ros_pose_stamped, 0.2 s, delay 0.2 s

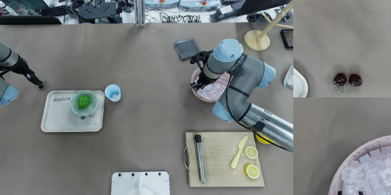R 505 -300 87, 0 0 -100, 40 -92 0, 27. L 585 531 65, 0 0 -100, 73 69 0, 76. Camera 198 -31 823, 34 -1 -94, -2 -100 0
right_pose: {position: {x: 0.5050, y: -0.2995, z: 0.0872}, orientation: {x: 0.979, y: 0.203, z: 0.000, w: 0.000}}
right_gripper: {position: 0.0275}
left_pose: {position: {x: 0.5848, y: 0.5311, z: 0.0655}, orientation: {x: 0.397, y: 0.918, z: -0.001, w: 0.002}}
left_gripper: {position: 0.0760}

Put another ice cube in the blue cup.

right_pose: {position: {x: 0.5052, y: -0.2985, z: 0.0788}, orientation: {x: 0.979, y: 0.204, z: -0.001, w: 0.001}}
left_pose: {position: {x: 0.5847, y: 0.5311, z: 0.0654}, orientation: {x: 0.396, y: 0.918, z: 0.000, w: 0.002}}
